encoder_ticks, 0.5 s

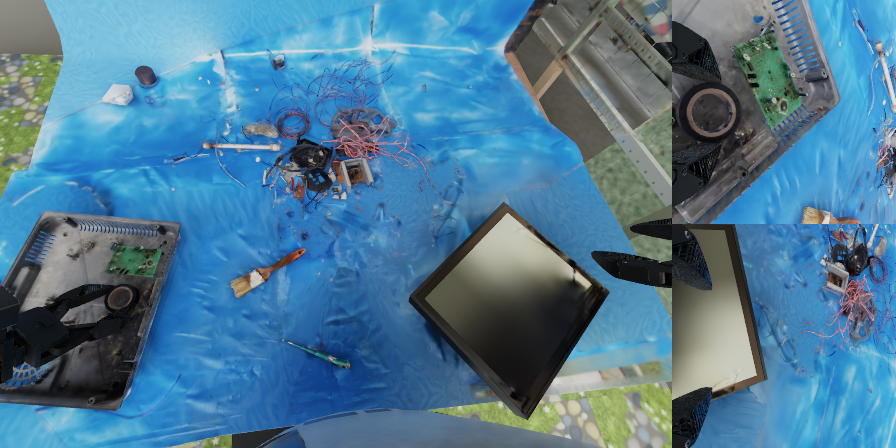R joints 27 -25 -46 -147 33 70 97, 270 -451 291, 53 19 -83, 39 -92 4, 92. L joints 34 39 19 -85 13 -1 -48, 288 431 23, 55 -46 -69, -64 -77 0, 59. Camera 148 42 679, 40 -12 -91, -9 -99 9
2357,1760,1519,378,2419,2843,3149,92,2438,2489,2259,1078,2194,2033,1500,59

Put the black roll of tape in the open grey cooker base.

2357,1760,1519,378,2419,2843,3149,92,2430,2489,2252,1090,2191,2028,1499,73
